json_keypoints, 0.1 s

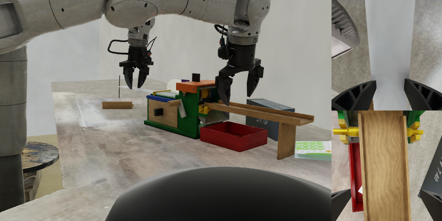R 609 -229 141, 12 27 -96, 95 24 19, 89. L 456 276 119, -4 15 -99, -95 -30 0, 44. Camera 49 -1060 294, 37 91 -19, 93 -37 0
{"right": {"points": [593.7, -260.4, 256.2, 557.0, -241.7, 131.1, 660.3, -215.5, 151.8]}, "left": {"points": [461.5, 258.2, 237.4, 426.0, 266.3, 118.7, 486.9, 285.5, 119.0]}}

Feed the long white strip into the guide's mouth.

{"right": {"points": [593.7, -260.4, 256.2, 556.5, -241.8, 131.0, 660.8, -215.3, 152.0]}, "left": {"points": [466.0, 243.8, 237.4, 432.7, 252.7, 118.7, 488.7, 270.2, 118.8]}}
